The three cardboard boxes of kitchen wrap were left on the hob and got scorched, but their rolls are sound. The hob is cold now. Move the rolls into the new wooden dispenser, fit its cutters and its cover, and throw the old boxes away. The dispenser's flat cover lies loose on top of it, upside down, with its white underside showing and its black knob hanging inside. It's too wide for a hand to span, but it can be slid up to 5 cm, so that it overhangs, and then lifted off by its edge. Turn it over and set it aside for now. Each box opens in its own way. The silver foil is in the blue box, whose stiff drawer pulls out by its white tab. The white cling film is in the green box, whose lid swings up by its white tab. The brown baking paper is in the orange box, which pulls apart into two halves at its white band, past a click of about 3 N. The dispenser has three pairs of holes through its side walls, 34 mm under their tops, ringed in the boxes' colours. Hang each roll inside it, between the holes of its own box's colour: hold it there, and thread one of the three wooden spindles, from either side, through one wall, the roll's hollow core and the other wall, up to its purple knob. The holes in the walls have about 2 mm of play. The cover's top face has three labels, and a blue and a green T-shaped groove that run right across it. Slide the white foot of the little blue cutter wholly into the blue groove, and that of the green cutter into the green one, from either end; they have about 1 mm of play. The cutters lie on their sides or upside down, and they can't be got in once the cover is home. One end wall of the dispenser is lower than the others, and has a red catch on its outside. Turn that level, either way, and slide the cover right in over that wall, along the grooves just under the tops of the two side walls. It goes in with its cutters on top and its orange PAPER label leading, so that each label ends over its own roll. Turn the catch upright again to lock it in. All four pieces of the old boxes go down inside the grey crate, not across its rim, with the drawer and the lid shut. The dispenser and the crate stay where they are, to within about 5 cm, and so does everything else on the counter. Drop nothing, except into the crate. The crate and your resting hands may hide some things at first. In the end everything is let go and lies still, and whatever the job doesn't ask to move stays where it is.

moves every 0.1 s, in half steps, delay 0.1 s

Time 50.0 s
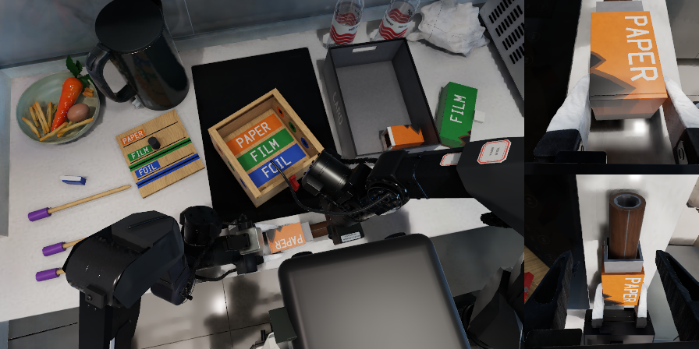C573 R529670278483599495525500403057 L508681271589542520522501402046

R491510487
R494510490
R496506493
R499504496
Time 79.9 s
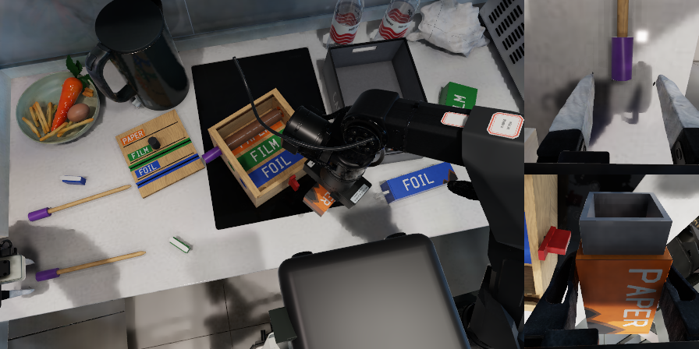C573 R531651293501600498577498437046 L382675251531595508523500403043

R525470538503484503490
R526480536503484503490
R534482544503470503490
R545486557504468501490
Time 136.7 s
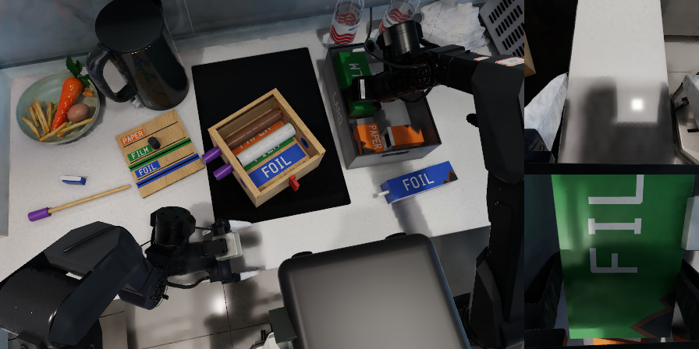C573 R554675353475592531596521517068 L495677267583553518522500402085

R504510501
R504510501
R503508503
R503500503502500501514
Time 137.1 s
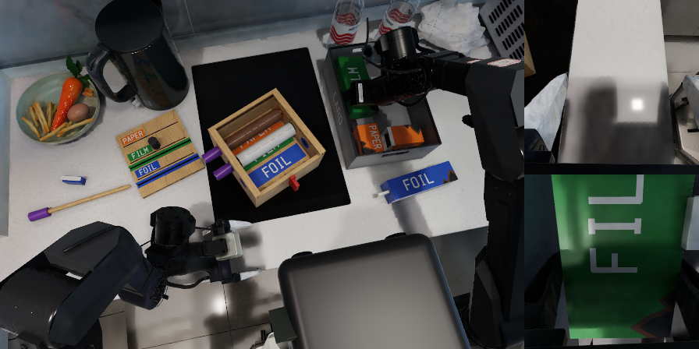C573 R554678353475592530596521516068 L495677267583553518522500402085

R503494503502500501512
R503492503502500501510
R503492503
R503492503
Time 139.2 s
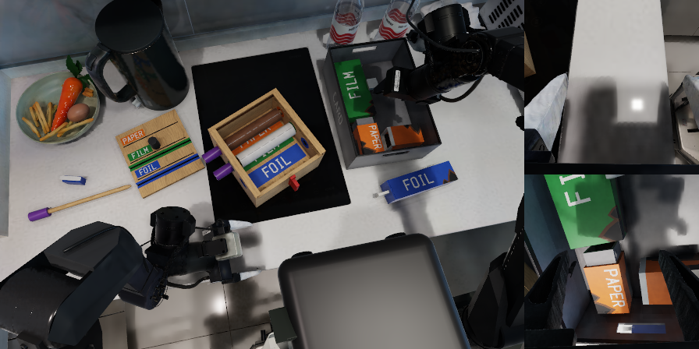C573 R569657343481595526597522491061 L495677267583553518522500402085

R545486456487528501500
R535492462490520499500
R535488462492522498500
R540488451490528499500
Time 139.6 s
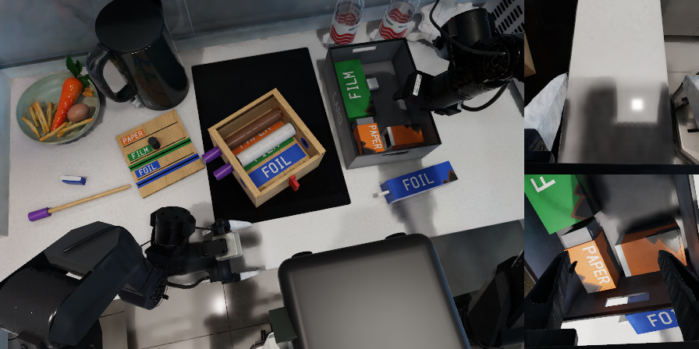C573 R575655335484596522594522474061 L495677267583553518522500402085

R533490461492520500500
R534488459492522500500
R537490448488530499500
R530494458490522497500
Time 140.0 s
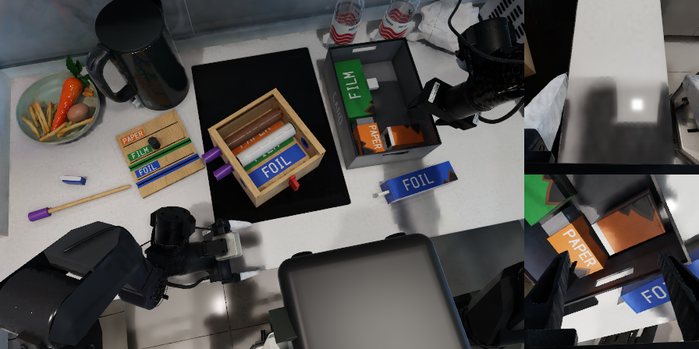C573 R582653326488598517588519456061 L495677267583553518522500402085

R528490458492522498500
R533490445490530499500
R526494455492520498500
R522496458492522498500
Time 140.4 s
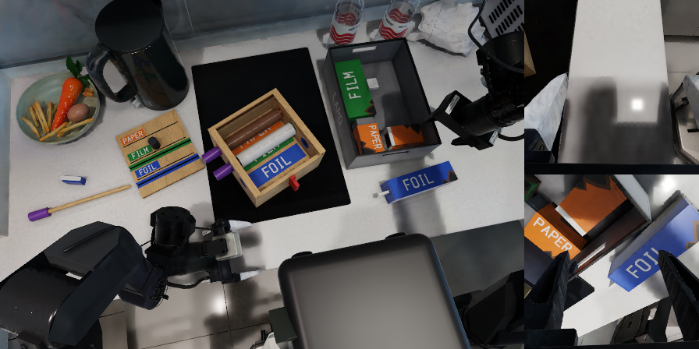C573 R587651317491599514580516442061 L495677267583553518522500402085

R524500448490532499500
R525510445486534496500
R519514451488534497500
R510528461488536497500
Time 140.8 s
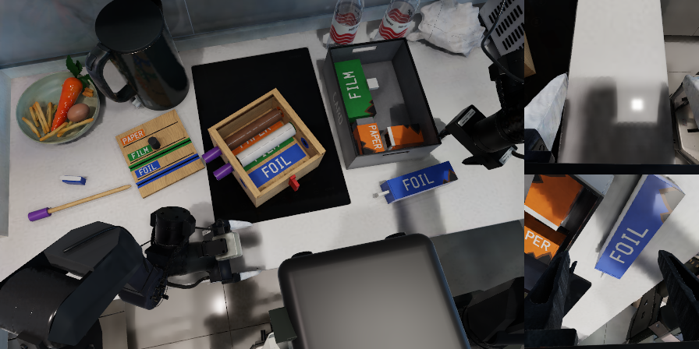C573 R591652308494599508565510424061 L495677267583553518522500402085

R506538470489536495500
R496544482491530495500
R490542489493524496500
R492538492494518498500
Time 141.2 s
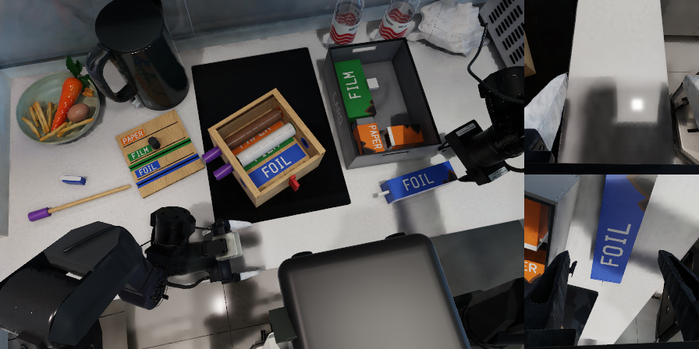C573 R591659304498600504544504411061 L495677267583553518522500402085

R495526495496510499500
R494520498497508497500
R494520500497510497500
R494520498499508498500
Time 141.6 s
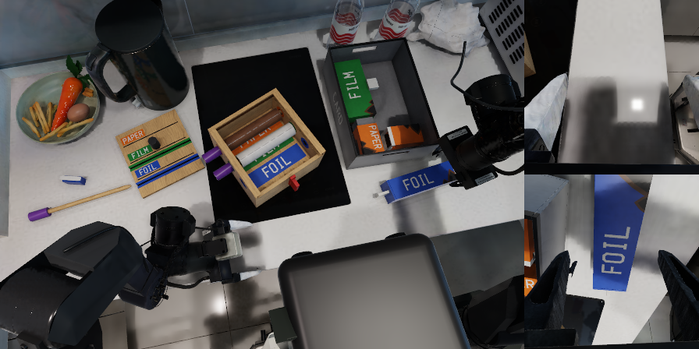C573 R590663304498600502537502407061 L495677267583553518522500402085

R497520497499506498500
R494518498499506498500
R494518498497508497500
R496516499496506499500
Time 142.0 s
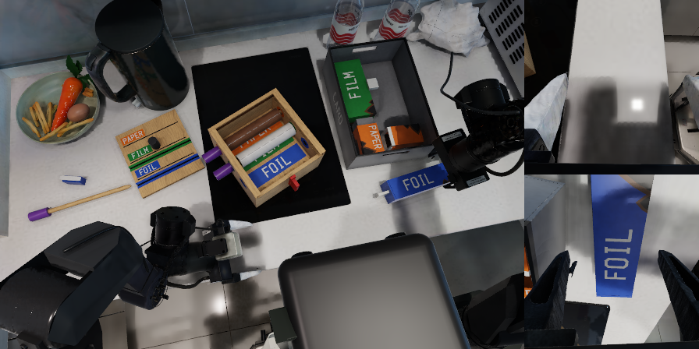C573 R589666304500600501532501405061 L495677267583553518522500402085

R498510499
R500506500
hold
hold
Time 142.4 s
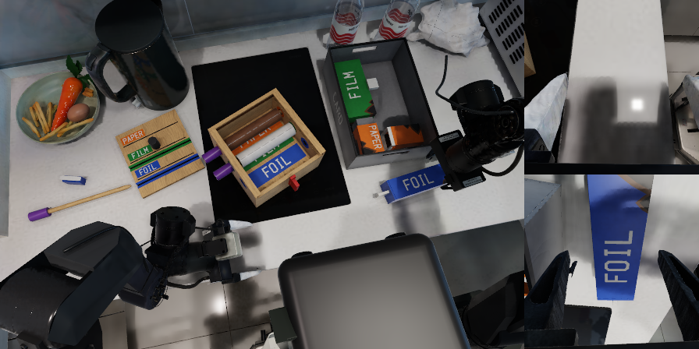C573 R589667304500600500532500405061 L495677267583553518522500402085

R500520500
R500536500
R499530496
R500528494
R499526498
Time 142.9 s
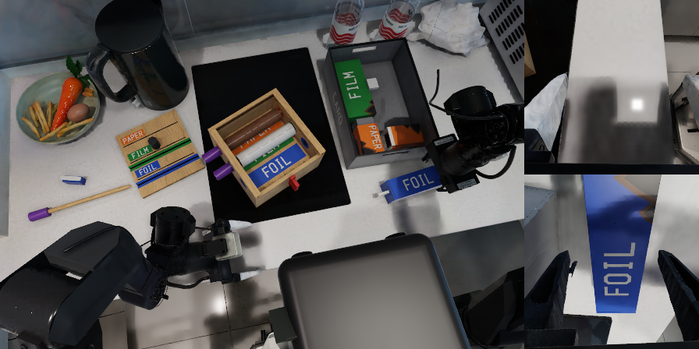C573 R589673304500600501531501405061 L495677267583553518522500402085

R501526498
R501524498
R501520498
R501518498
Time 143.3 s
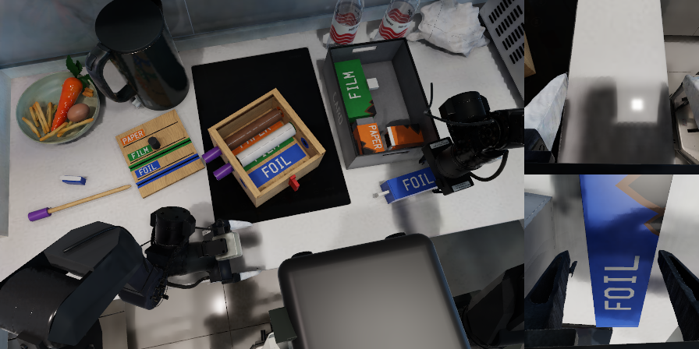C573 R589677304500600500531501405061 L495677267583553518522500402085

R499518498
R499518498
R501514498
R501508498500500500460
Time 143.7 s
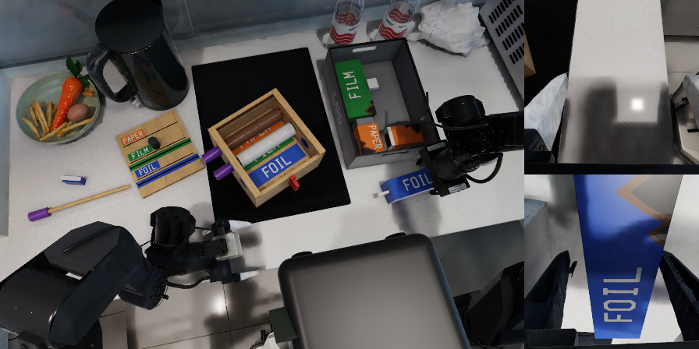C573 R589680304500600500531500405061 L495677267583553518522500402085

R500504500501500498460
R500502500501500498460
R500502500500500500460
R500502500500500500460
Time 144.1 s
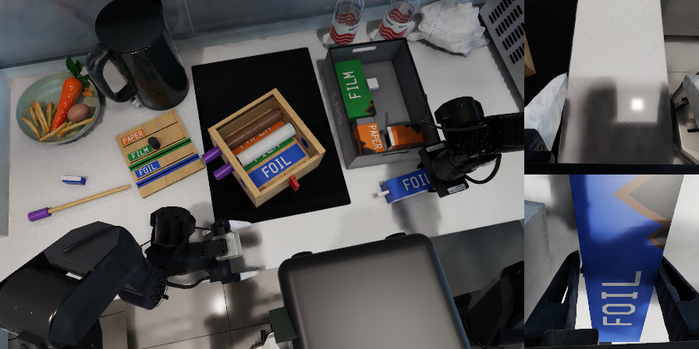C573 R589680304500600500531501405046 L495677267583553518522500402085

R500502500500500500460
hold
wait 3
R493474496 L522500504497500510460
R488448493 L544502507493502519460
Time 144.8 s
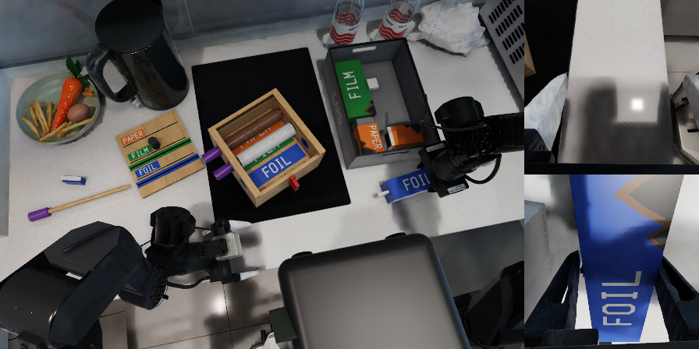C573 R589680303500600499531499405046 L495678266581556518522498403071

R463446482500502500490 L558490507497504520460
R445456481506504500490 L556482509499504518479
R434468468502502501490 L553480502499506518492
R433476465 L550478507500504516500
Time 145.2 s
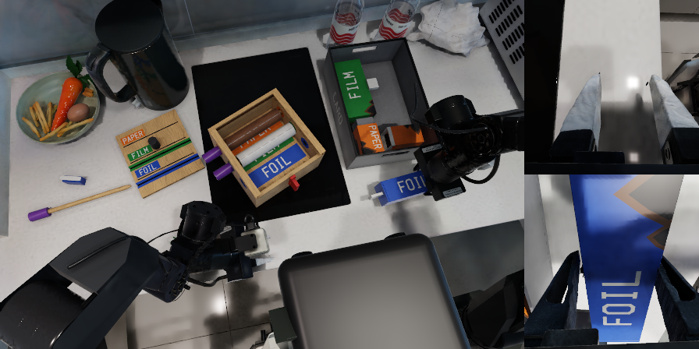C573 R580672299501600500527500404046 L504677267572568514520498402032

R431482463501500502490 L549476509500504515500
R432486461501500502490 L549476511502502515500
R459490475 L533482509502502509500
R457494476500498500490 L524494517
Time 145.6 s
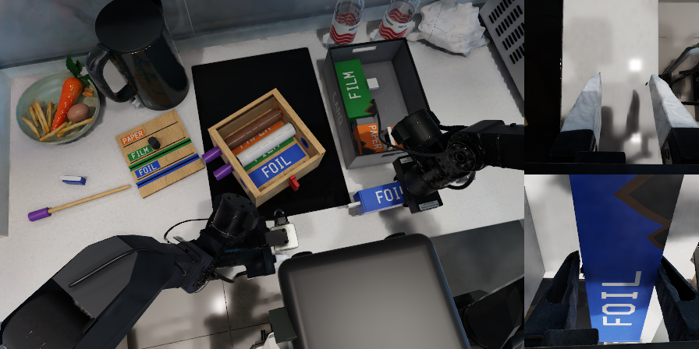C573 R568670292500600500526500403046 L512674268565575512519500402032

R448498470500504500490 L517506529499500504500
R432502459499500502490 L519512538
R457502476 L512512526
R454504477499498502490 L503508511
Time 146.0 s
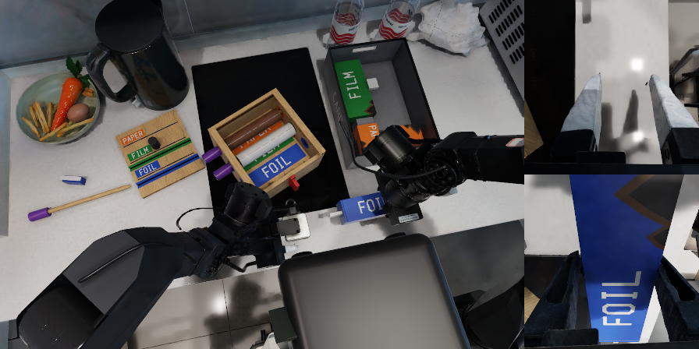C573 R558670286500600500523500403046 L515674273564576512519500402032

R449508474500504500490
R442508470
R458506480
R470512488501500502490
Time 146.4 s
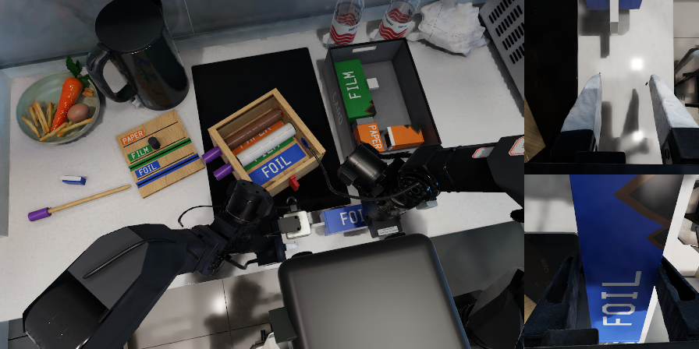C573 R550673281501600499521499402046 L515675273564576512519500402032

R475516493
R479518492
R490516491
R495512497
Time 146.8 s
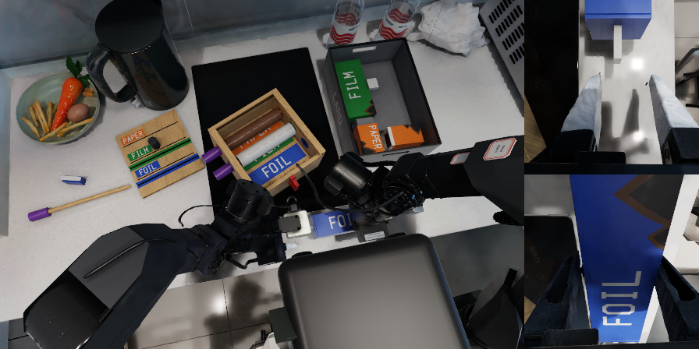C573 R546676280500600500520500402046 L515675274564576512519500402032

R498512499
R498512499
R498514499
R500514500
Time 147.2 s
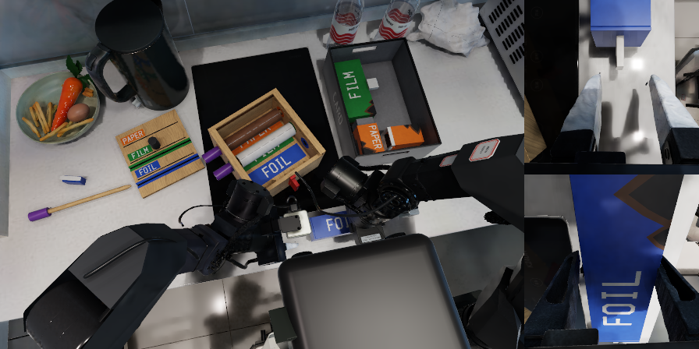C573 R545678280499600500520500402046 L515675274564576512519500402032

R500510500
R500504500
hold
hold
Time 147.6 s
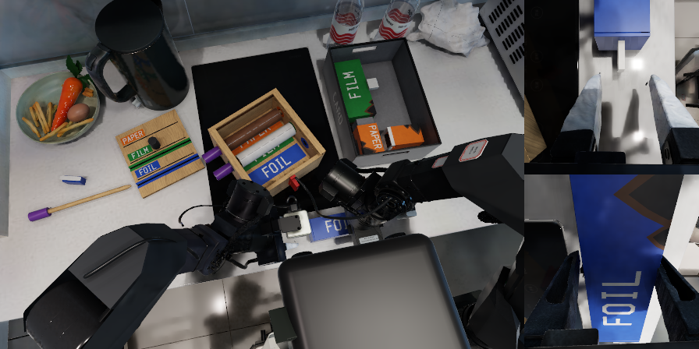C573 R545680279500600500520500402046 L515675274564576512519500402032

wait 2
L510514501
L518524501
L521528499500498500500
L519522497
L518516496
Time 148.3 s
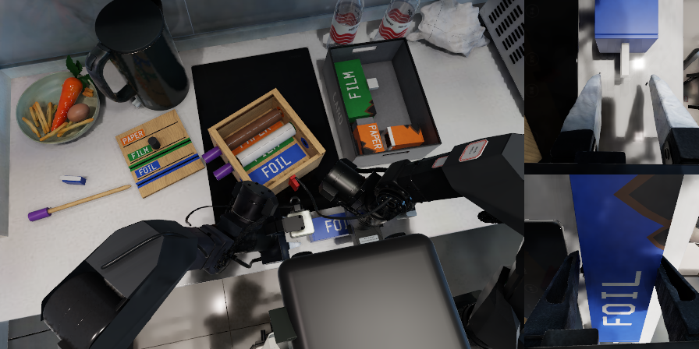C573 R545680279500600500520500402046 L518679275563576513520500402032

L515514498
L515512500
L515510500
L515510500
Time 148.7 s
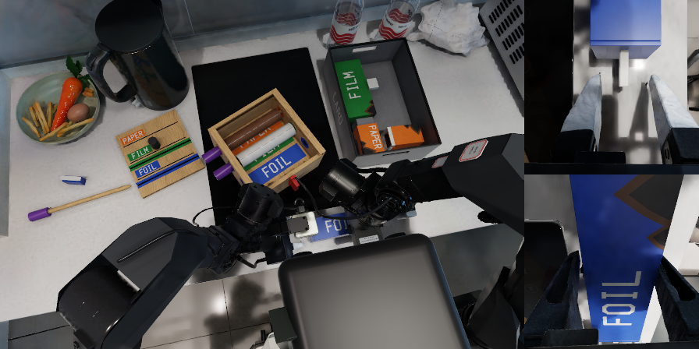C573 R545680279500600500520500402046 L519682275563576513520500402032

L515510500
L511506499
L507502498498500499468
L507498498500500500468
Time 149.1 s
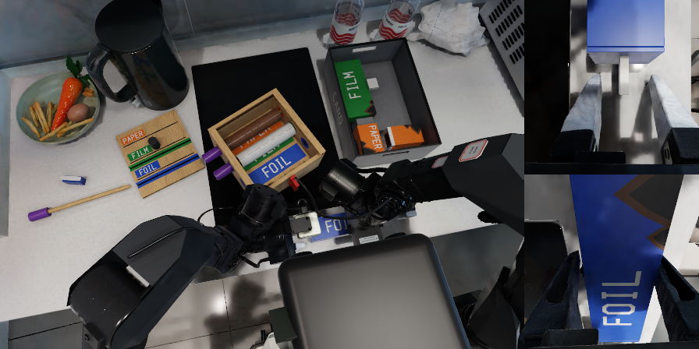C573 R545680279500600500520500402046 L521684275563576513520500402018

L506496500501500498482
L505498497501500498495
L505498497500500500495
L505498497500500500495
L503498497
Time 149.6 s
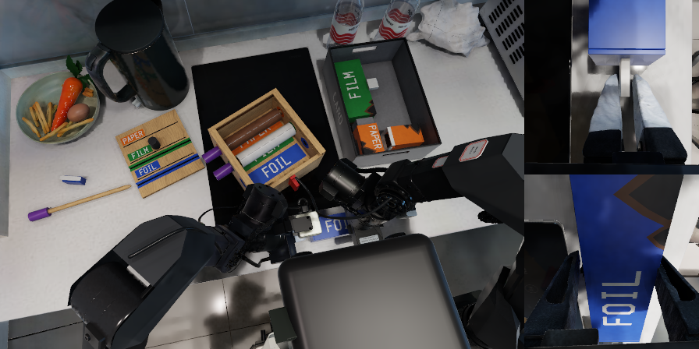C573 R545680279500600500520500402046 L521683275563577513521500402006

hold
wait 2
L487500494
L473500493
L448500492
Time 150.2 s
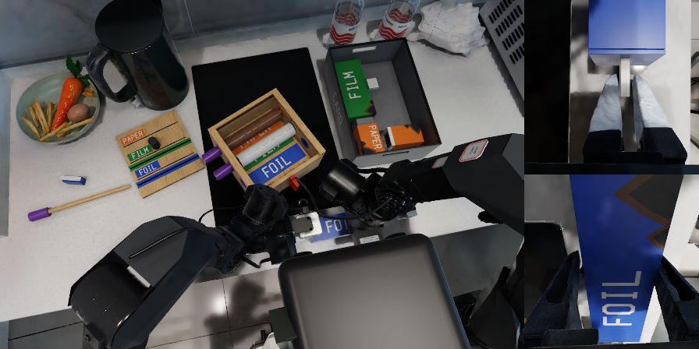C573 R545680279500600500521500402046 L520683274563576514521501402006

L430500490
L422500490
L420500489
L418500489
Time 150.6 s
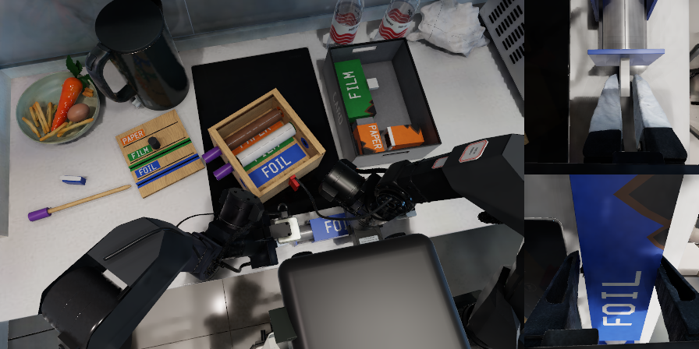C573 R545680279499600500521500402046 L508683272564576513520501402005

L420500489
L446500494
L452502493
L452502493
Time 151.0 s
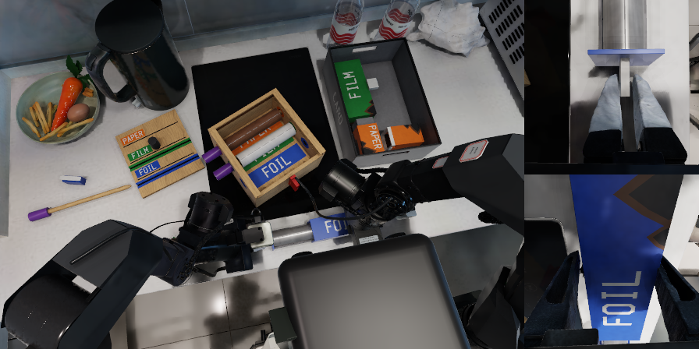C573 R545680279499600500521500402046 L498683270564576513519501402005

L448502494
L462502496
L466502495
L468502496
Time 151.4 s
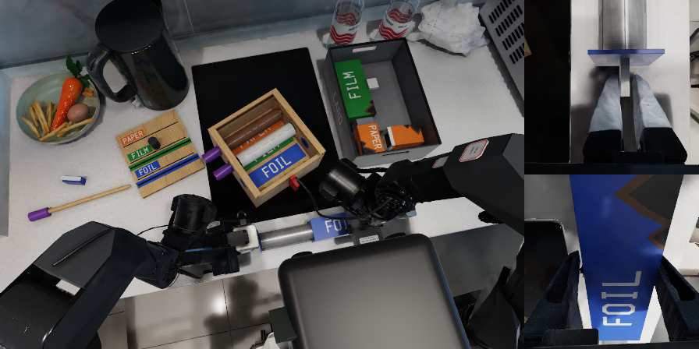C573 R545680279499600500520500402046 L492683269564576513519501402005

L468502496
L472502497
L474502497
L474502497
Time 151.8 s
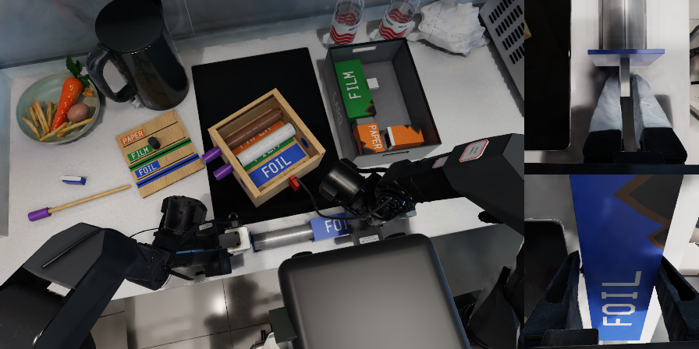C573 R545680279499600500520500402046 L489683268564576513519501402005

L474502497
L478502498
L484500500
L488500499
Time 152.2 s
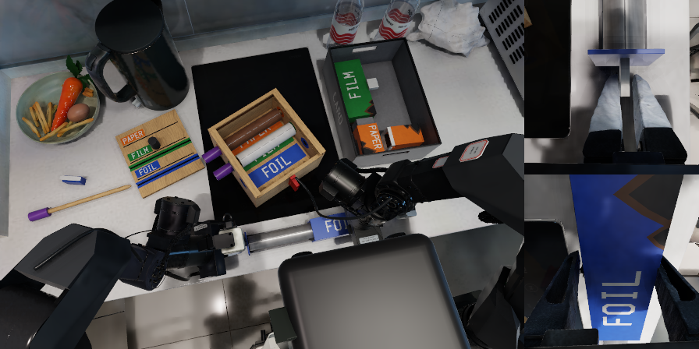C573 R545680279499600500520500402046 L487683268564576513519501402005

L490502499
L490502499
L490502499
L492502500
L494500500
